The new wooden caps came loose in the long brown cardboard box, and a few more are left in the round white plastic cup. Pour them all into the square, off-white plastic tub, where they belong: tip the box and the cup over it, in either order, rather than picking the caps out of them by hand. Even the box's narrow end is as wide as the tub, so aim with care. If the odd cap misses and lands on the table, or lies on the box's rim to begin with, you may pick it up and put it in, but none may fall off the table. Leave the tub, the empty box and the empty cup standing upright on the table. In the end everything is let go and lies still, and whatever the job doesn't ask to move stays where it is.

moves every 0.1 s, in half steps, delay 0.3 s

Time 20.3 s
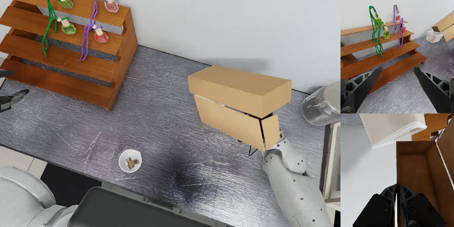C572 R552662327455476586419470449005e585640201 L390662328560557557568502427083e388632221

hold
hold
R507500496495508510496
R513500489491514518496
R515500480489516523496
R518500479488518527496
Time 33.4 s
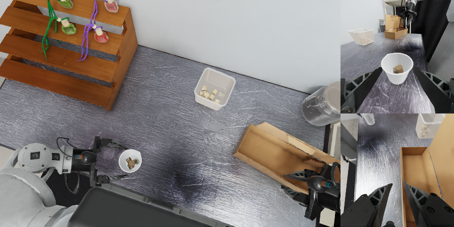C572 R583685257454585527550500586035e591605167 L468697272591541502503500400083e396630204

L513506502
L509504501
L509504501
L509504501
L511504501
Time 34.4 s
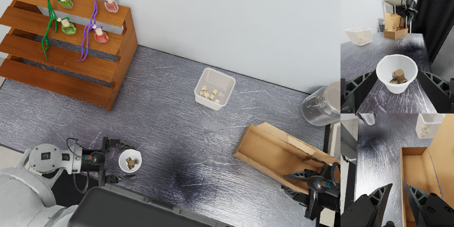C572 R583685257454585527550500586035e591605167 L473699272591541502503500400083e399633204

L500500500500500500488
L500500500500500500488
L500500500500500500488
L500500500500500500488
L500500500500500500488
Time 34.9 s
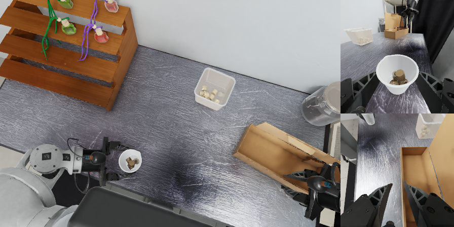C572 R583685257454585527550500586035e591605167 L474699273591541503503500400066e399633204

L500500500500500500488
L500500500500500500488
L500500500500500500494
L500500500500500500494
L500500500500500500494
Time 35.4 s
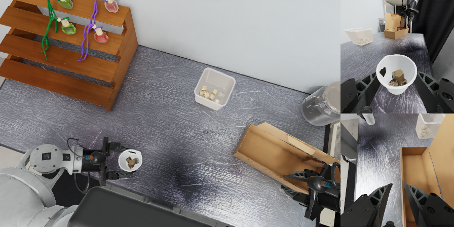C572 R583685257454585527550500586035e591605167 L474699273591540503503500400060e399633204

L500500500500500500504
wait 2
L500466500
L500430500
L499446498
L499484496
hold
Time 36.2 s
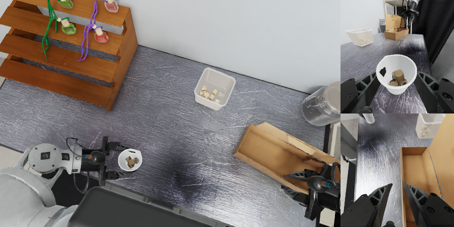C572 R583685257454585527550500586035e591605167 L474695273591540503504499400061e399632203

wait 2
L504498505e499502504
L520494516503498495500e500512513
L544488536505496490500e504524524
L566482552506496485500e507538540
L585474566507494483500e510546554
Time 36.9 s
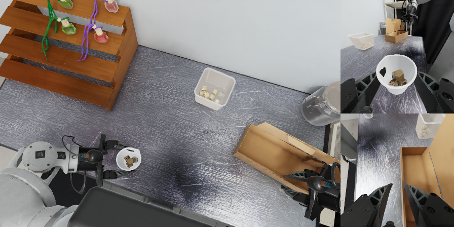C572 R583685257454585527550500586035e591605167 L474691273591540503504500400061e398630203

L601468576507494483500e511552566
L611462579509496482500e516554579
L618454581509496482500e518552593
L623452577509498484500e522548602
L623452573511500490500e525540612
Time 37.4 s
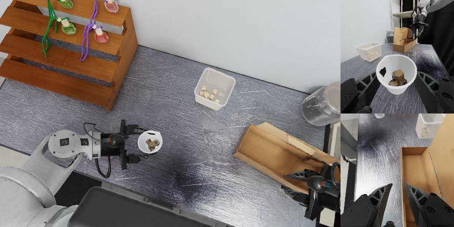C572 R583685257454585527550500586035e591605167 L494686288595528510510503401061e400640214

L620454569513500494500e525530618
L615456565514500497500e527520624
L604466560516500505500e527506624
L591472558520498510500e524494623
L575478559522496514500e523482619
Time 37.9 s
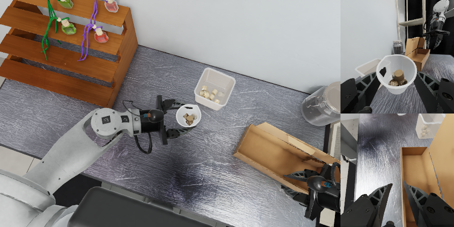C572 R583685257454585527550500586035e591605167 L523676306597519516514509401061e405649239

L559486563524496515500e522472611
L544490568527494516500e520464603
L528496571527492518500e517458594
L515494571528490520500e515456582
L504494570525490519500e512456568
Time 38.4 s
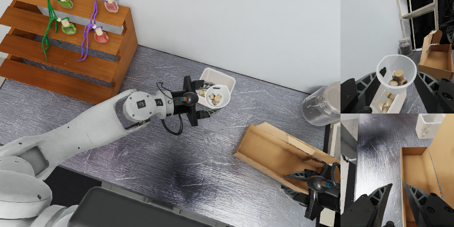C572 R583685257454585527550500586035e591605167 L542673321594526524517527405061e411647267

L498490564524492515500e508460556
L494492557521492512500e506464544
L494492544516492509500e504472532
L494494527508496506500e502482518
L497494511e501492508
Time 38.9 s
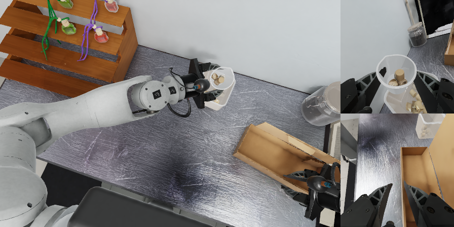C572 R583685257454585527550500586035e591605167 L544673337586533538519549415061e414637284

L499498504
hold
hold
hold
L500500500523510511500
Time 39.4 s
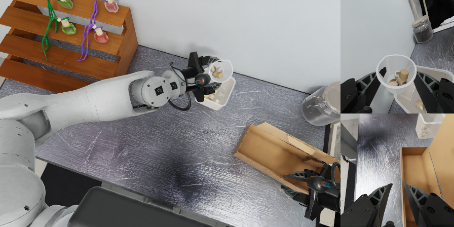C572 R583685257454585527550500586035e591605167 L543672342584534542519554418061e414634288

L500500500548518524500
L499498503566526533500
L499496503573530537500
L499496503573530537500
L499496503571530537500
L501496502566528535500
L501492504563526530500
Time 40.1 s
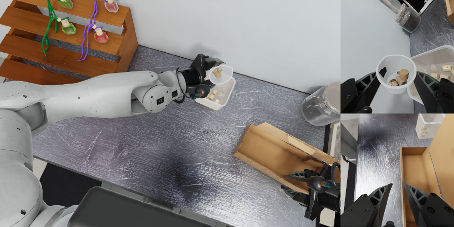C572 R583685257454585527550500586035e591605167 L543672342584534542488588454061e414628293

L501494502558524527500
L499498503553520527500
L501498502551520525500
L504496499548520524500
L504494501545518521500
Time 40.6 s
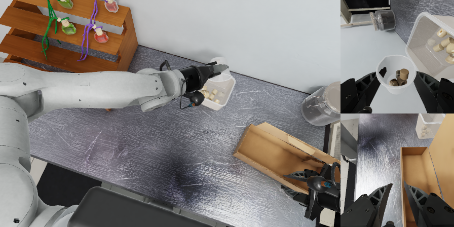C572 R583685257454585527550500586035e591605167 L543672342584534542457589513061e416619299

L504494499542518520500
L502496499535516518500
L502496499530514515500
L502496499521510512500
L503498497515506508500
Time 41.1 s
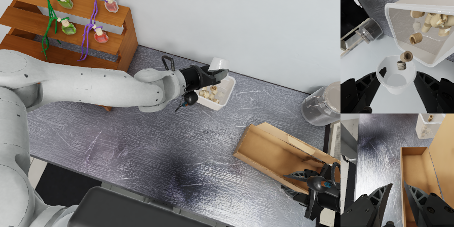C572 R583685257454585527550500586035e591605167 L543672342584534543446565553061e418613303

L503498497497498497500
L503500495477492489500
L501498497449480473500
L499500498426470461500
L499504498416466458500
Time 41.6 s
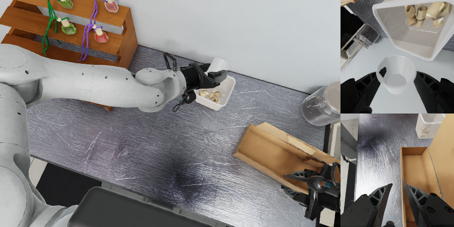C572 R583685257454585527550500586035e591605167 L543672342584535543445557561061e418612304

L499504498416466456500
L497502499416466456500
L496506499416466458500
L496504501416464458500
L497504499416464458500
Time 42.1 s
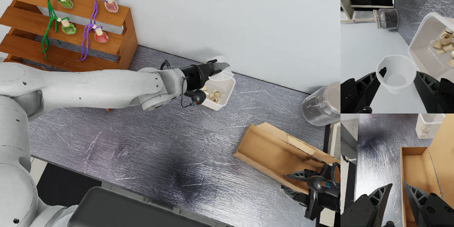C572 R583685257454585527550500586035e591605167 L544671342584534542465594494061e416621298

L501502496429470463500
L503500495439476468500
L503500495466488482500
L501500497492496494500
hold
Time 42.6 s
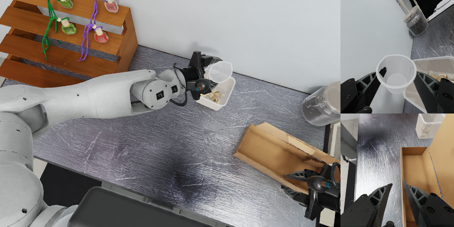C572 R583685257454585527550500586035e591605167 L543672342584535542508569428061e414630291

hold
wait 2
L503498495499502498500e499502498
L507500483494504496500e501510491
L512502466487506494500e499522479
L516502448482510489500e499532466
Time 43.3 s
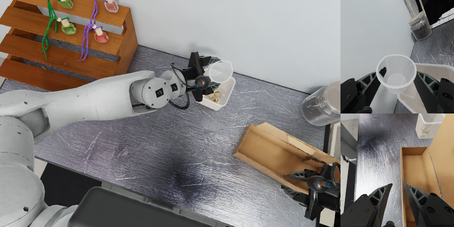C572 R583685257454585527550500586035e591605167 L543672342584534542514561422061e414633289

L516500435478512486500e497540454
L510502429473512484500e496546442
L502500425470512480500e494548430
L489500428472512480500e492548418
L473500433472510480500e489546405
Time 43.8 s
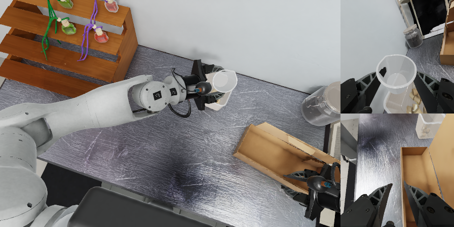C572 R583685257454585527550500586035e591605167 L546671331590532531512549414061e414639281

L456504439473508482500e488540394
L439512442474506485500e485532385
L421522446477502489500e482522377
L404532448480500490500e483510373
L391544444482498496500e482498371
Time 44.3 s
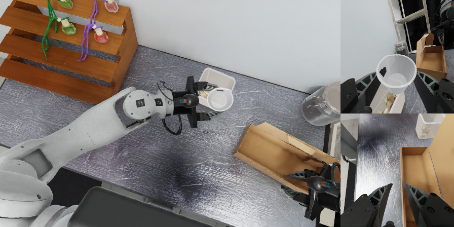C572 R583685257454585527550500586035e591605167 L541670314597521514508527404061e412649260

L379554441484498503500e481484374
L372558433485498507500e483474379
L368560428485498513500e485464385
L370560421487500517500e486456395
L376552419489500518500e488452407
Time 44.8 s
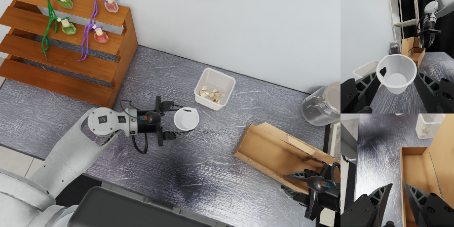C572 R583685257454585527550500586035e591605167 L515678300598519509507513401061e407650230

L382548419487500519500e490450419
L396538423489502518500e492452433
L415530436491502516500e495460447
L437520449494502513500e496468463
L462510468496502508500e497480478
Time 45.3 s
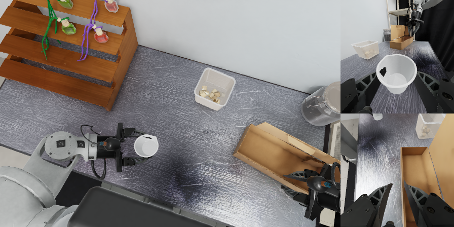C572 R583685257454585527550500586035e591605167 L485691281594533506505504400061e404640207

L485502486e499492492
hold
hold
hold
hold
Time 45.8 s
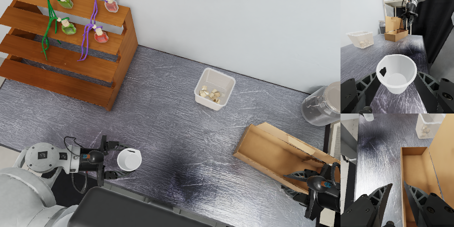C572 R583685257454585527550500586035e591605167 L474694273591541503503500400061e404634200

L500508500
L500514500
L502518499
L503510501e482496510
L503508501e480492511
L501510496
L501512496
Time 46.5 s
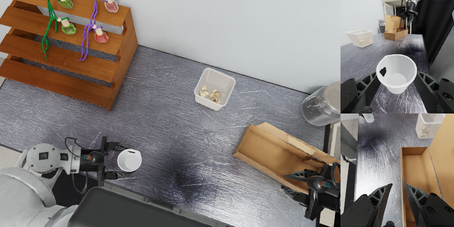C572 R583685257454585527550500586035e591605167 L474696273591540503503500400061e404635201

L500512500
L501512502
L503506501
hold
hold
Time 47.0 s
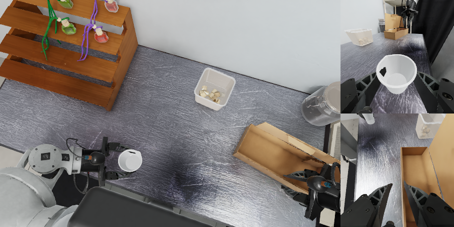C572 R583685257454585527550500586035e591605167 L474699272591540503503500400061e402634202

hold
L501500502500500500522
L500500500500500500522
L500500500500500500514
hold
hold
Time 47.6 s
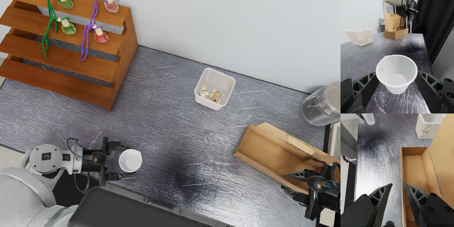C572 R583685257454585527550500586035e591605167 L474699272591540503503500400074e402635202

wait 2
L470482499
L442462498
L423456498
L422456494e449442498
L452476495e461458503
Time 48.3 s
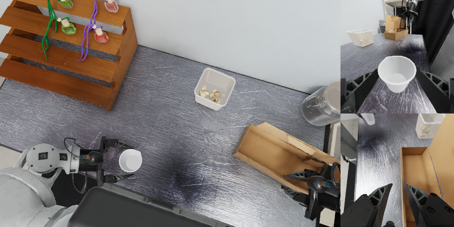C572 R583685257454585527550500586035e591605167 L471696273592540503503500400081e400633202

L481496494
hold
hold
hold
hold
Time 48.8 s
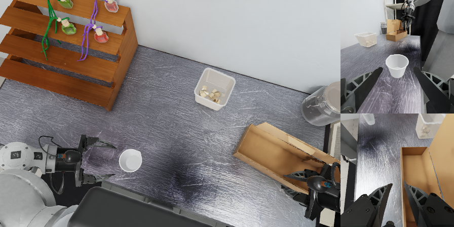C572 R583685257454585527550500586035e591605167 L459690272591541503503500400081e393625202

hold
hold
hold
hold
hold
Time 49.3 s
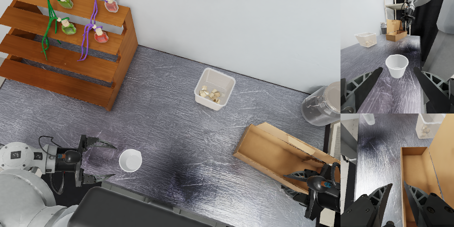C572 R583685257454585527550500586035e591605167 L459690272591540503503500400081e393625202

hold
hold
hold
hold
hold
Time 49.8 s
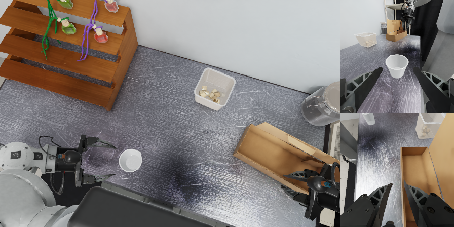C572 R583685257454585527550500586035e591605167 L459690272591540503503500400081e393625202

done
